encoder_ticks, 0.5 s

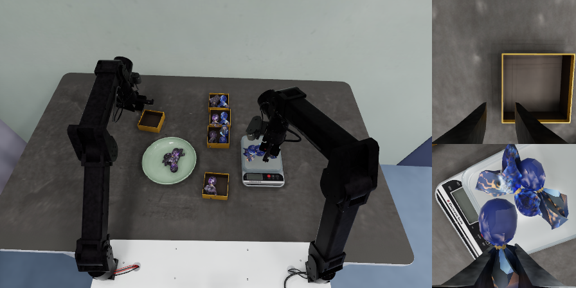R joints 21 108 93 -74 0 -45, 340 -188 112, -3 0 -100, 90 -43 -3, 18. L joints 2 147 151 -79 3 10, 543 301 83, 21 -4 -98, -18 -98 0, 26. Camera -105 -11 827, 55 0 -83, 1 -100 0
2283,3276,3110,1203,2053,1537,18,2065,3718,3767,1148,2082,2165,26

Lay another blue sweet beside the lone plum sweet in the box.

2286,3271,3109,1208,2057,1547,2,2065,3718,3767,1148,2082,2165,25
